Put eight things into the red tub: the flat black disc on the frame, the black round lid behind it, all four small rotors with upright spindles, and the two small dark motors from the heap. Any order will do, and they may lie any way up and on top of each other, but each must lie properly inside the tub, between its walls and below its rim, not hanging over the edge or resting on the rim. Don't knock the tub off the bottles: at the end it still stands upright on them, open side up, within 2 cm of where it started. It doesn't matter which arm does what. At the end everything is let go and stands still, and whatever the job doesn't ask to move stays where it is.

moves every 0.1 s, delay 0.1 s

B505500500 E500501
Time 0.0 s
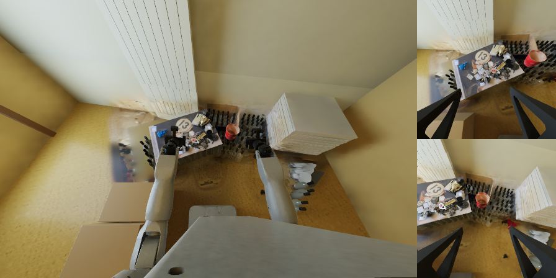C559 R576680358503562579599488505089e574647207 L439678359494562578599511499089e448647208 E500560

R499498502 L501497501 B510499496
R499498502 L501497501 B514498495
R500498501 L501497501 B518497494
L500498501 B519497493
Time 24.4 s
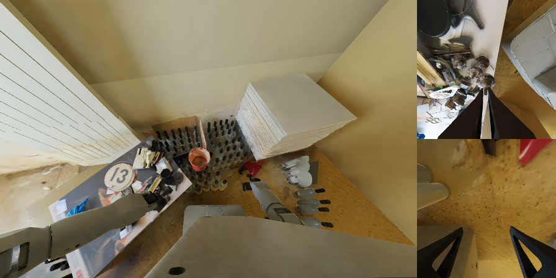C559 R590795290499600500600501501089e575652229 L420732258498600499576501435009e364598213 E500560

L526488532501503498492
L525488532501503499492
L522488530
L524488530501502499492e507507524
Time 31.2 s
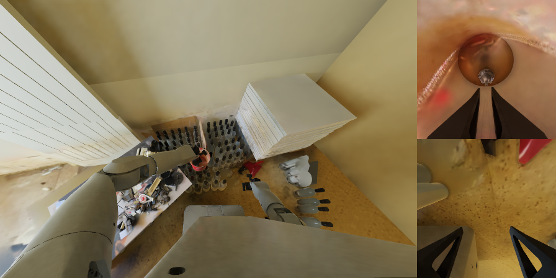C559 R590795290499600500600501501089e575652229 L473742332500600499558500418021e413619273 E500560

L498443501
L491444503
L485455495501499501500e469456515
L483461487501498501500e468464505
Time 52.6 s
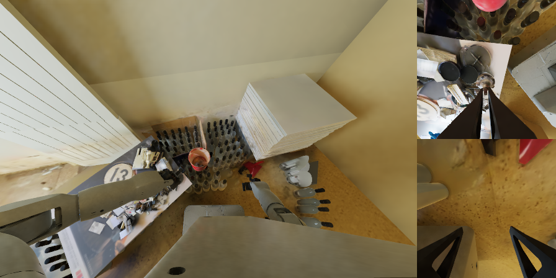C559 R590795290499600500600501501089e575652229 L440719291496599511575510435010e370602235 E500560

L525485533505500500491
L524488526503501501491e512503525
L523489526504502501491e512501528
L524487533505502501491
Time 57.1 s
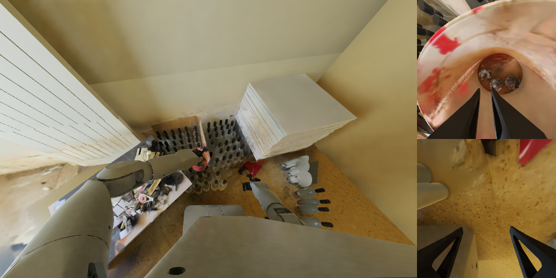C559 R590795290499600500600501501089e575652229 L475733340494596529572524435021e409621268 E500560

L486459491499500501500
L484473481498500500500
L481488470496500500500e472482493
L478497466495499500500e473483492
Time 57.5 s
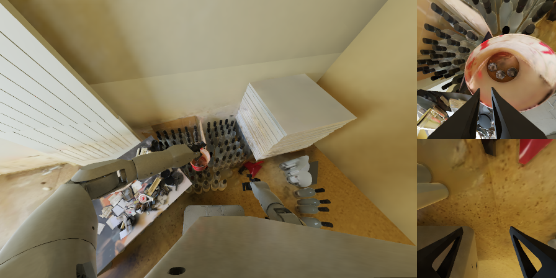C559 R590795290499600500600501501089e575652229 L471716338494596529573524436021e397614265 E500560

L476498470496499500500
L476497477
L475501473498499500500
L476505468497499499500
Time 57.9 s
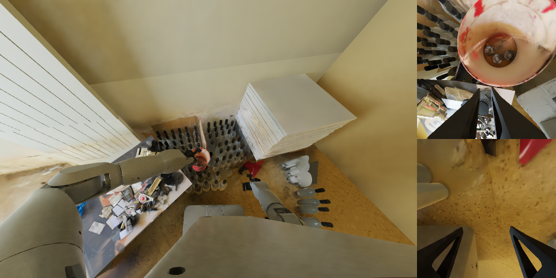C559 R590795290499600500600501501089e575652229 L462715326494597524573521435021e388609261 E500560

L475507467496499500500
L474507469496500500500
L473507471496500499500
L472507473495499499500
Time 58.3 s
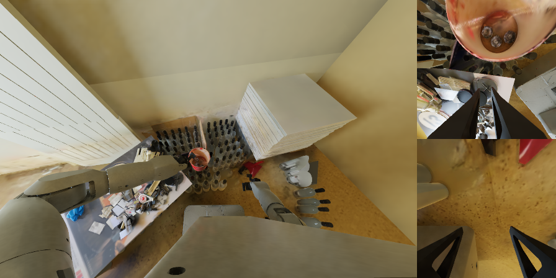C559 R590795290499600500600501501089e575652229 L453717315495598520574517435021e380605254 E500560

L470509474495498500515
L471509474496499500515
L473509473496499499509
L472509472496499499500
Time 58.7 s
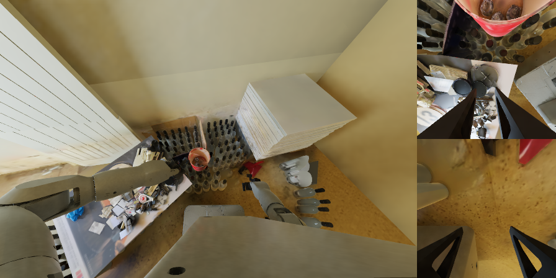C559 R590795290499600500600501501089e575652229 L443720305496599514575512435034e374601247 E500560

L471509474497499500500e486495476
L471508474497499500500e487496475
L472511469495499500500
L471511467495499500500
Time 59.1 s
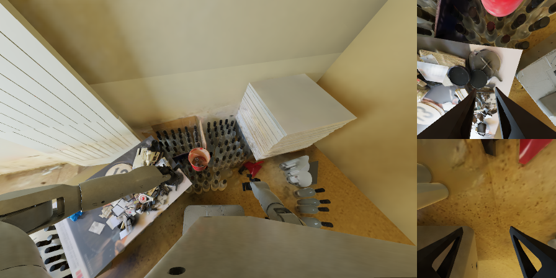C559 R590795290499600500600501501089e575652229 L433722296497599510576509435035e369598240 E500560

L472509472496499499500
L471508474496499499500
L470509475496499500500e491494479
L471509475497499500500e492495478
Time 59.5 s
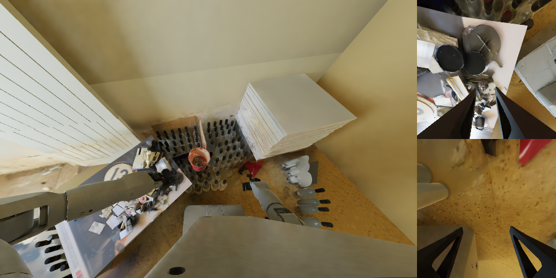C559 R590795290499600500600501501089e575652229 L423725285499600505576504436035e365594234 E500560

L480508478
L482510477496499500500
L484510482496500500500
L485509486
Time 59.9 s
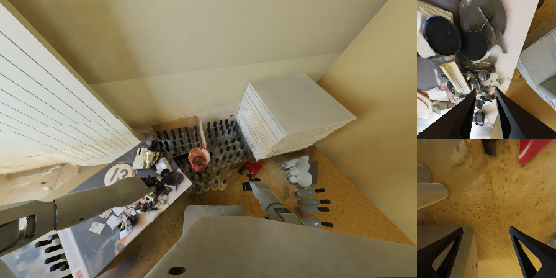C559 R590795290499600500600501501089e575652229 L415728278499600501577501436035e363592228 E500560

L491505491
L494508493
L496512494
L497513496e503510495
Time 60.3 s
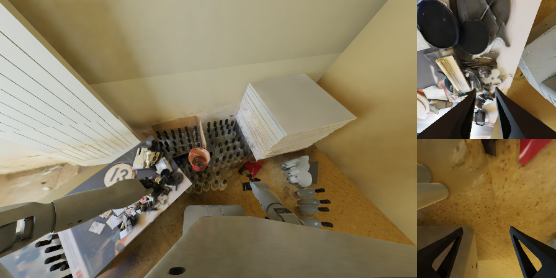C559 R590795290499600500600501501089e575652229 L411730275499600501577501436035e362592227 E500560

L500511496e503510495
L501511492
L500510492
L499510495
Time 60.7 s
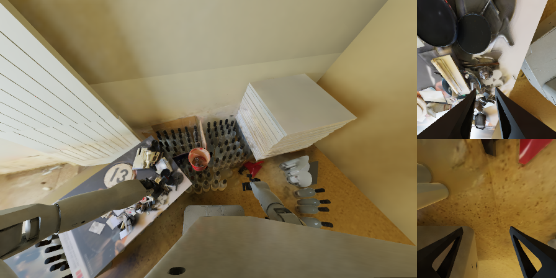C559 R590795290499600500600501501089e575652229 L410733275499600501577501436035e363594226 E500560

L499509496
L500506497
L501503497
L501502498
